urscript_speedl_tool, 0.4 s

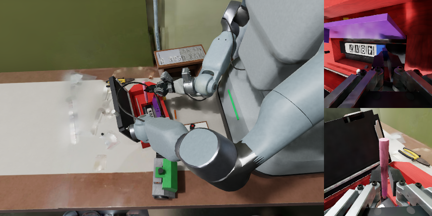R -90 743 593, -93 33 18, 23 12 97, 13. L -53 874 459, 4 86 50, 25 48 -84, 7. Camera 911, -1 84 54, 100 1 0

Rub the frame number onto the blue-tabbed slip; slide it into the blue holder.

speedl(in_tool([-0.002, -0.001, 0.000, 0.00, 0.00, 0.00]), a=5) # right
rq_move(255) # right
speedl(in_tool([0.004, -0.008, -0.013, 0.00, 0.00, 0.01]), a=5) # left
rq_move(255) # left
